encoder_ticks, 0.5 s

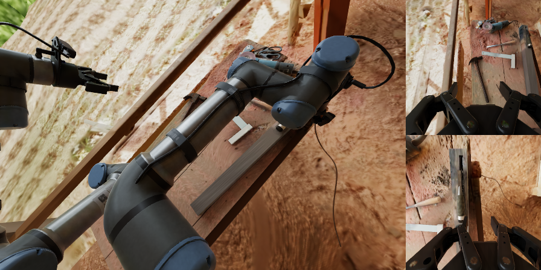R joints -88 -126 -67 -78 90 6, 732 -293 170, -1 0 -100, -7 -100 0, 53. L joints -45 -52 -111 -85 71 40, 367 246 428, 47 0 -88, 1 -100 0, 88. Camera 434 -372 818, 2 46 -89, 67 -67 -33
1051,619,1287,1164,3072,2112,53,1532,1451,787,1076,2855,2501,88

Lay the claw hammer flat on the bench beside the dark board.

1021,620,1337,1116,3072,2083,52,1514,1417,778,1104,2868,2476,88
